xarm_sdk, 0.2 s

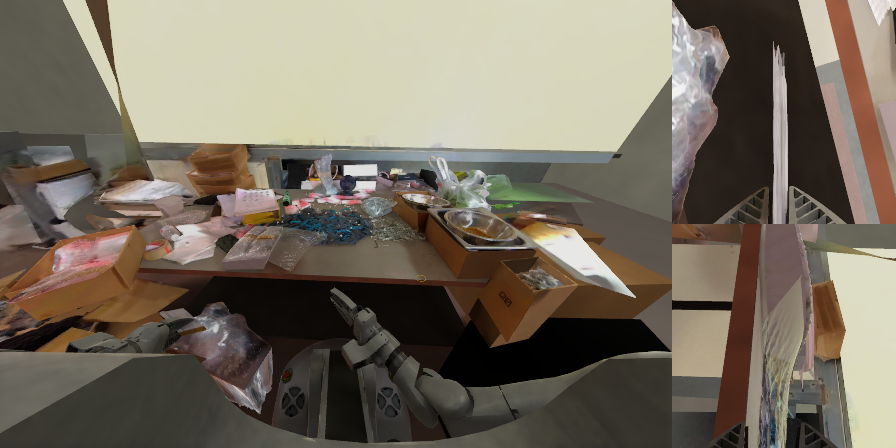R 193 27 29, 79 62 1, -1 0 100, 27. L 93 463 28, 80 5 -60, 60 -25 76, 8. Base. Camera -236 23 564, 86 0 -51, 0 -100 0
right.set_servo_cartesian([193.1, 27.2, 28.5, 89.6, 0.0, 128.1])
right.set_gripper_position(191)
left.set_servo_cartesian([92.6, 463.2, 28.4, 128.3, -13.5, 83.5])
left.set_gripper_position(54)
base.move(0.0, 0.0, 0.0)

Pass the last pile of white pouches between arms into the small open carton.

right.set_servo_cartesian([195.0, 6.3, 25.1, 89.8, -0.2, 125.6])
right.set_gripper_position(201)
left.set_servo_cartesian([80.7, 476.3, 24.2, 131.5, -14.9, 83.9])
left.set_gripper_position(13)
base.move(-0.1, 0.1, 0.0)
